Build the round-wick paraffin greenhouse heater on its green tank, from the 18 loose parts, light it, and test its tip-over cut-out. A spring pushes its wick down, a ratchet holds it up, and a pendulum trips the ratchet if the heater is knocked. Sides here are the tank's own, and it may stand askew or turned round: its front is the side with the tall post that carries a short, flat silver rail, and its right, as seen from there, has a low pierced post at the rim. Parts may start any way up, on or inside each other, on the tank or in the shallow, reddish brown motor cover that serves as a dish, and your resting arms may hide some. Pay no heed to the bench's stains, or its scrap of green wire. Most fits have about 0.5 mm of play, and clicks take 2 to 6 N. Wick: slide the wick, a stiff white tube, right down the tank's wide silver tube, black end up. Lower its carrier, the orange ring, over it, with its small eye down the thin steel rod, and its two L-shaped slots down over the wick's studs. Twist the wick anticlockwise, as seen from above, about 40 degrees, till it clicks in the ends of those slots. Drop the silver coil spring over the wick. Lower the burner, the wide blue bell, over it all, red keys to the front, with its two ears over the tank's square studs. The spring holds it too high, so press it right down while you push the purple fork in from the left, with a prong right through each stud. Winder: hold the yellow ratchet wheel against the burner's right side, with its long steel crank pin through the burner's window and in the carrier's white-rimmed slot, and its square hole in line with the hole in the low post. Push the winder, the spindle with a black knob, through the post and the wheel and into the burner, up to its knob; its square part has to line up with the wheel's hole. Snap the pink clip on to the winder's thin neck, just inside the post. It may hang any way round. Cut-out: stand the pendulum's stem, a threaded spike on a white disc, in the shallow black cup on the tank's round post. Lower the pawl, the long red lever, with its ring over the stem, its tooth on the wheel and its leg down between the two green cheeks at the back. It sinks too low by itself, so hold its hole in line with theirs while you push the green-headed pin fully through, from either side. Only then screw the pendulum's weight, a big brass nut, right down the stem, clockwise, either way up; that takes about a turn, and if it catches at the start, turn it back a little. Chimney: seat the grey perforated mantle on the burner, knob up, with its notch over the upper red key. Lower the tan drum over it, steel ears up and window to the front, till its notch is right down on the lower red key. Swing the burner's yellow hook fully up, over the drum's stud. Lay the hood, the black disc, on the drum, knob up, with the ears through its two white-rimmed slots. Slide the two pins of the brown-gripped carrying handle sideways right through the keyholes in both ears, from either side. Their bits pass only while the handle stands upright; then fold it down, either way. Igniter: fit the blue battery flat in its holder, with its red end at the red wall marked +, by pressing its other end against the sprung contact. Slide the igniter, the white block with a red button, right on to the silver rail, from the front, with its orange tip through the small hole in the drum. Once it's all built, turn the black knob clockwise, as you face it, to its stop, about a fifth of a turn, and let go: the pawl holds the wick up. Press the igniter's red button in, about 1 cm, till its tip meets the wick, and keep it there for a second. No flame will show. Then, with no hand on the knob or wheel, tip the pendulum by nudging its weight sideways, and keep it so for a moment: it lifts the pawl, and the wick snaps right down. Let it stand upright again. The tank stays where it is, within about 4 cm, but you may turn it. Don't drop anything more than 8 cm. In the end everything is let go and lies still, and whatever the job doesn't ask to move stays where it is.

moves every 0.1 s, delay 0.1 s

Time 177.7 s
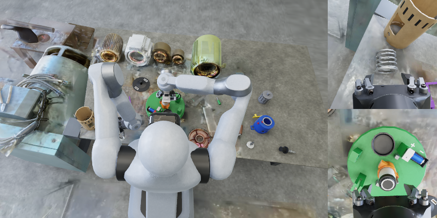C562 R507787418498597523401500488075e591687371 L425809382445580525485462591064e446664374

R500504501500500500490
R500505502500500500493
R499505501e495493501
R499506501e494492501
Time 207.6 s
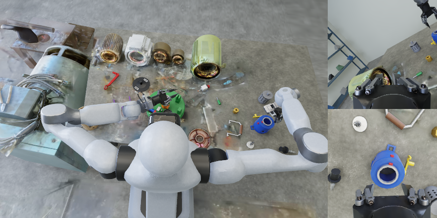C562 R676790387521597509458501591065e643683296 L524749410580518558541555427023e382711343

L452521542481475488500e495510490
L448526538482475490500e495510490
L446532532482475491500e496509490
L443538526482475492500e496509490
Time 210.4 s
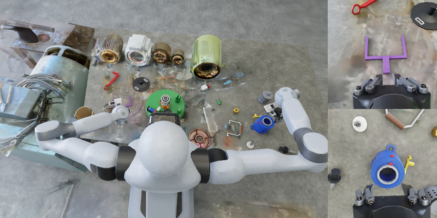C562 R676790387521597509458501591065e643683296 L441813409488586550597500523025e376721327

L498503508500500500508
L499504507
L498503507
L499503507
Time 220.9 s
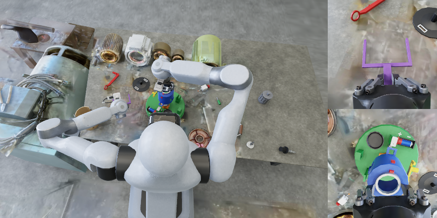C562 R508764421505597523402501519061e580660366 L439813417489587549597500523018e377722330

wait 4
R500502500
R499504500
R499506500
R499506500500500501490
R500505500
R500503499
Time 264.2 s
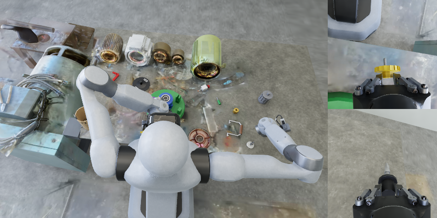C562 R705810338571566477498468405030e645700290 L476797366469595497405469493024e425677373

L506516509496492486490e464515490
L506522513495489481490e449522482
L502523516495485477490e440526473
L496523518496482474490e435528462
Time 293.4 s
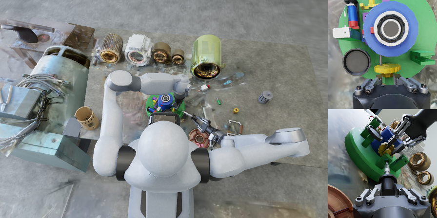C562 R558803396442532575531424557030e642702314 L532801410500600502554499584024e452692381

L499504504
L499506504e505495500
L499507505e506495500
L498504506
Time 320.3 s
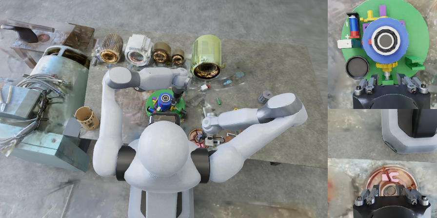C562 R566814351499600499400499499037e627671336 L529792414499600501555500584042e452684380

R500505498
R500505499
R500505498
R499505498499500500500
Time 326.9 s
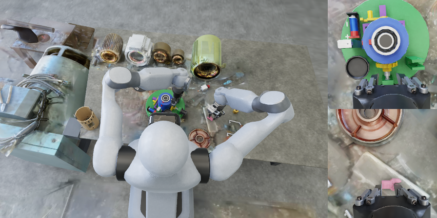C562 R588822399496600499425498566028e625683345 L529792414499600501554500584042e452684380

R500503500
R500504501499500500490
R500503500
R501502501
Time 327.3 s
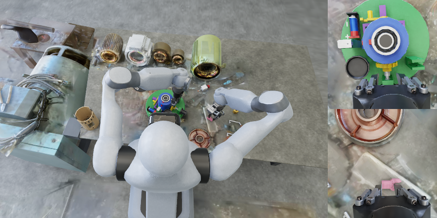C562 R588824399496600498425498566028e624683346 L529792414499600501554500584042e452684380

R501503500
R500504500
R500504500
R500500500
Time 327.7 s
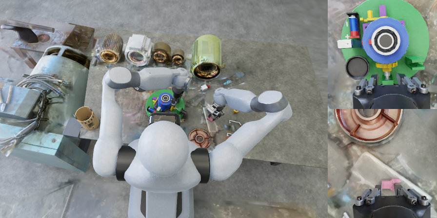C562 R588825399496600498425498566028e624684346 L529792414499600501554500584042e452684380

hold
R500499500
R500498500
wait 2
R501499499500500500514
R501499499500500500512
R501500500500500500509
hold
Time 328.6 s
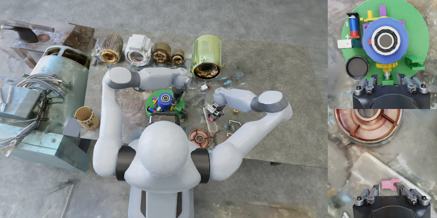C562 R588824399495600498425498566038e624684346 L529792414499600501554500584042e452684380

hold
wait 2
R501485500
R501470500
R499478502
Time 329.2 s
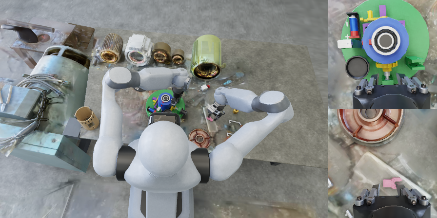C562 R589821399496600497425499566039e625683345 L529792414499600501554500584042e452684380

R498493501
R499500498
hold
hold
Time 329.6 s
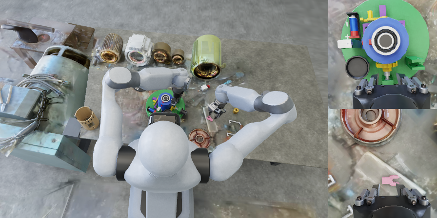C562 R588817400496600498425498566039e626681342 L529792414499600501554500584042e452684380

R489501503501503506500e506506494
R465497515506509522500e521521478
R452483533513517537500e535536457
R468462547518523541500e538539442
R496449550519523535500e530532441
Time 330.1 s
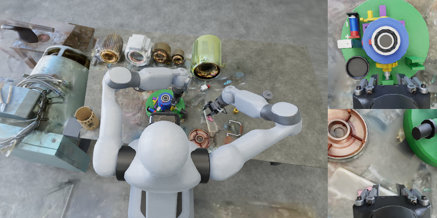C562 R574810410459590515445463575039e634689331 L529792414499600501554500584042e452684380

R513459536514516522500e517519459
R510482515506507508500e506507483
R501496503
R498499500
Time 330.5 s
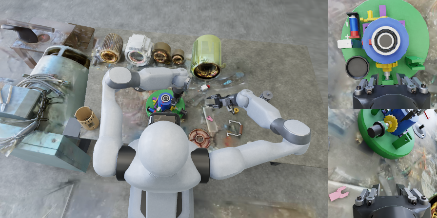C562 R577796421443573538472439574039e642697316 L529792414499600501554500584042e452684380

hold
hold
R499502498499501502500e500502499
R498508491496503506500e501505497
R499516481492507510500e502509493
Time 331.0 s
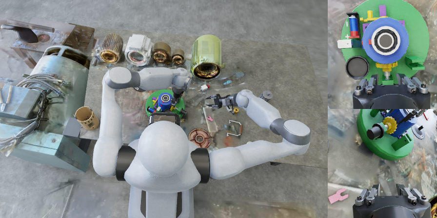C562 R576797421441571537474440576039e642698316 L529792414499600501554500584042e452684380

R501522474489511514500e503512489
R502525469487514517500e504513486
R507526467485517519500e504514483
R513525467485519519500e504513480
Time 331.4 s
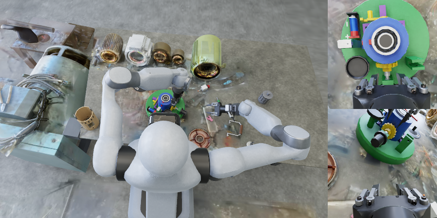C562 R576804410431562537502450587039e643702311 L529792414499600501554500584042e452684380

R520524468486521518500e504510479
R526522470487522517500e503507478
R533520473488523515500e503504479
R538518476490522513500e502501481
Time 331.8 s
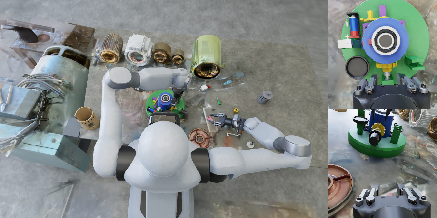C562 R586813399429551549541474587039e644706302 L529792414499600501554500584042e452684380

R538516478492520510500e502499483
R536514481493517506500e501498486
R528510486495513504500e501497490
R517505492498508502500e500498495
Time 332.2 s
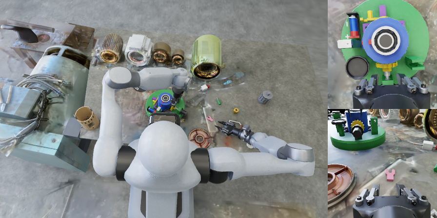C562 R603819390439547563568491573039e645705296 L529792414499600501554500584042e452684380

R507502496e500500498
R502501499
hold
hold
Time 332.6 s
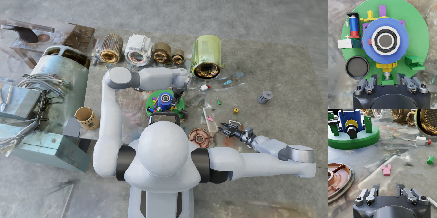C562 R605820389440548565570492571039e645705294 L529792414499600501554500584042e452684380

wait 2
R499501501
R497501503
R497500504
R496500504
R496499504
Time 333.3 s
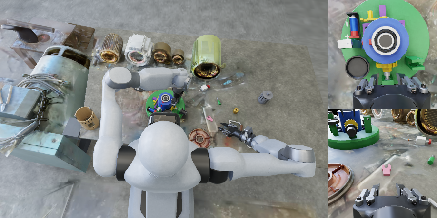C562 R604820390440548565570492571039e645705295 L529792414499600501554500584042e452684380

R495499504
R496499504
R495499504
R496499505
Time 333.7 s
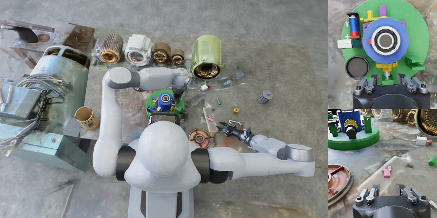C562 R602820391440548565570492571039e645706296 L529792414499600501554500584042e452684380

R495499505
R496499505
R496499504
R496499504
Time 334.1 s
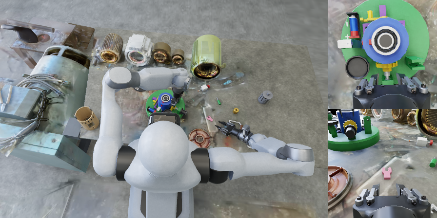C562 R601820392440548565570492571039e645706296 L529792414499600501554500584042e452684380

R495500504
R495499505
R496499505
R496499505
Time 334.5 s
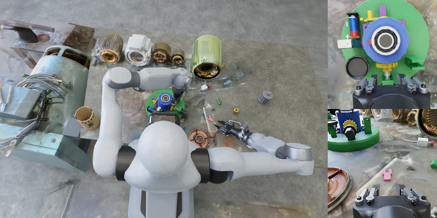C562 R600820394440548565570492571039e645707297 L529792414499600501554500584042e452684380

R496499504
R496499504
R496499505
R495499505
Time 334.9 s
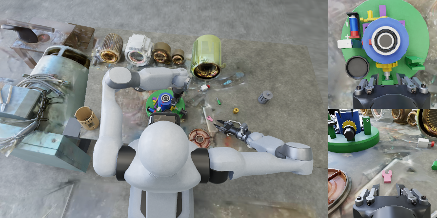C562 R599821395440548565570492571039e645707298 L529792414499600501554500584042e452684380

R495500504
R496501504
R496502504
R497502504
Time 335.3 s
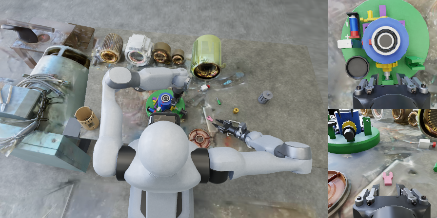C562 R596821397440548565570492571039e645708299 L529792414499600501554500584042e452684380

R498502504
R498502504
R498502504
R498502503
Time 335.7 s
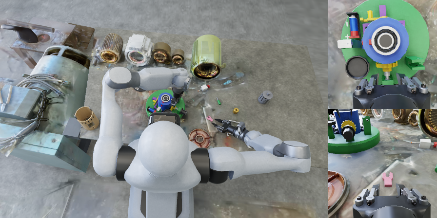C562 R596822398440548564570492571039e644709300 L529792414499600501554500584042e452684380

R498502503
R497502504
R497503504e499506499
R498503504e499506499
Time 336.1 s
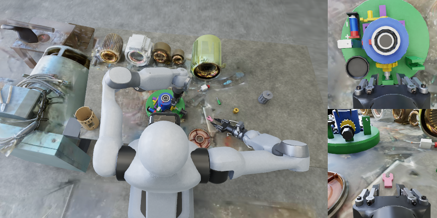C562 R594823399440547565570492571039e644710301 L529792414499600501554500584042e452684380

R498503502
R497503502
R497502502
R499501501500499500461
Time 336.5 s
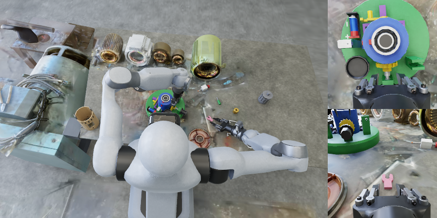C562 R593823400440547565570492571039e644711301 L529792414499600501554500584042e452684380

R500501500500499500461
R500500501500500500474
R500500500500500500483
R500500500500500500483
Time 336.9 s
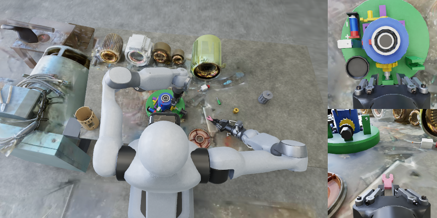C562 R593824400440547564570492571017e644712302 L529793414499600501554500584042e450684380

R500500500500500500483
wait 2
L499494500499499498500e493498499
L495478498497497493500e475492497
L491455498496496487500e453484491
L488433498496496482500e436480484
L487416493496496478500e427479475
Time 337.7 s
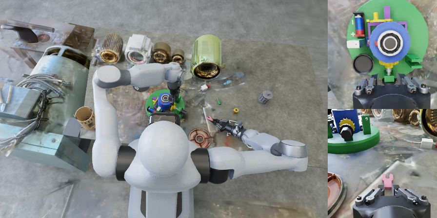C562 R593824400440547564570492571017e644712302 L526780413512599496550497586042e438680377

L486406488498498475500e424481466
L486405485501500476500e429486460
L485414481503501479500e440492460
L488431481504501483500e454496465
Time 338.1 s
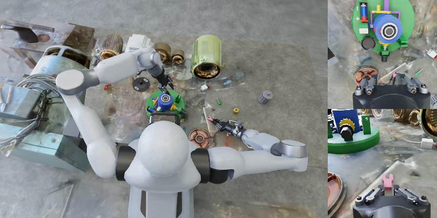C562 R593824400440547564570492571017e644712302 L519743408545589494544483588042e409674365

L492458486503501490500e473499477
L497484493501501497500e491500492
L500497497
hold
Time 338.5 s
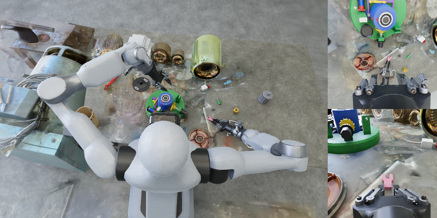C562 R593824400440547564570492571017e644711301 L515728404556583496542476587042e398673356

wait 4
R500483500
R500465500
R500472503
R497490502
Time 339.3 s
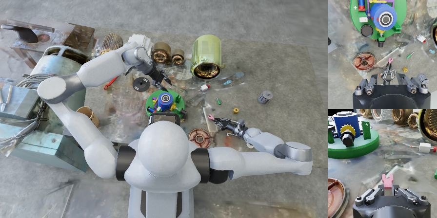C562 R594815401440547565570492571017e645707297 L515728404556583496543476587042e398673356

R498500499
hold
R496498500501498499490e500500500
R488494501503495498490e500500502
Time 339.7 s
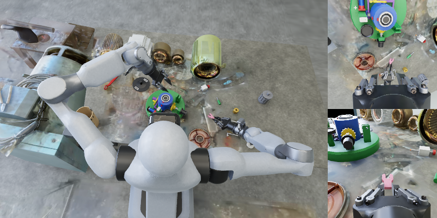C562 R593815400440547564570492571017e645707297 L515728404556583496543476587042e398673356

R479488504506490497490e500500505
R470483505508485495490e499500508
R463479505510481493490e499499509
R460475505513478492490e499498511
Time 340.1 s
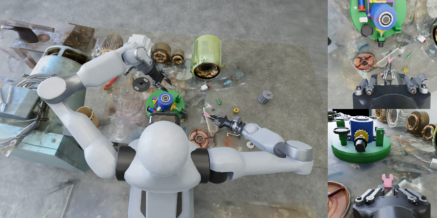C562 R583810402432546557555480581017e645706299 L515728404556583496543476587042e398673356

R460474503515475490490e499497513
R463475501516474488490e499495513
R467475501517474486490e498493513
R472477501517474485490e498491513
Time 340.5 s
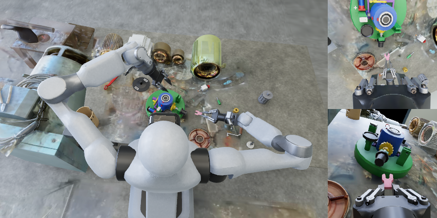C562 R567800402422549540517455588017e644705304 L515728404556583496543476587042e398673356

R478479501517474484490e498490513
R486482502517476483490e498488511
R493483505517479483490e498487509
R497485506515481484490e498487508
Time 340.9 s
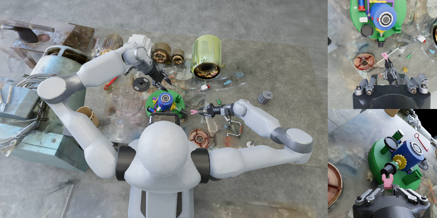C562 R558792401424561525473436572018e643701309 L515728404556583496543476587042e398673356

R500487506513483485490e498489507
R503489507511487487490e498490505
R503491506508491491490e499492503
R502494503505495495490e499495501
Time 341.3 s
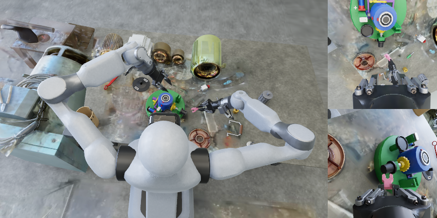C562 R558788403434572521444434550018e643696311 L515728404556583496543476587042e398673356

R501498501502498498490e500498500
hold
hold
hold
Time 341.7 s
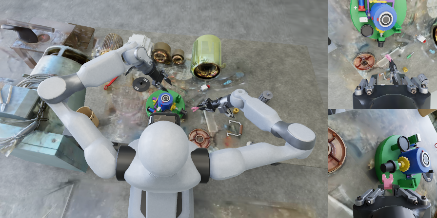C562 R558787404435573521442434548018e642695312 L515728404556583496543476587042e398673356

hold
R499501501501499499490e500500502
R497503503502497497490e498498506
R494505506505495495490e496495512
R491507509508492492490e495492517
R489508510509489490490e492490521
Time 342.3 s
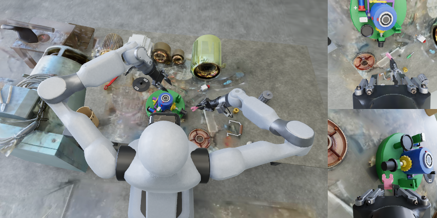C562 R557789405438576521435436540018e641694315 L515728404556583496543476587042e398673356

R485506513512487489490e490487525
R484505515514485488490e487484527
R481503514516481487490e485481529
R479501514517479486490e482479529
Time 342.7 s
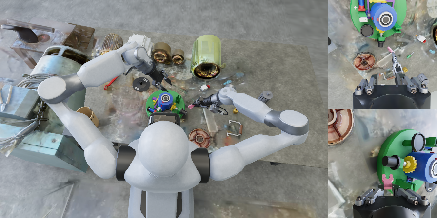C562 R551793411448581525418444513018e637688326 L515728404556583496543476587042e398673356

R476499512517477487490e479476529
R474496510518475488490e477474527
R475495506517473488490e476473525
R475495500516472488490e474472522
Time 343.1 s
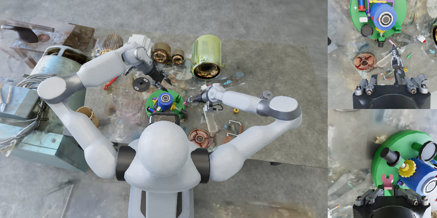C562 R540793415454584530414466463018e627677339 L515728404556583496543476587042e398673356

R477496497515473489490e473472519
R480498491512473489490e474474516
R484499488510474490490e475475513
R487499487509476491490e476477510
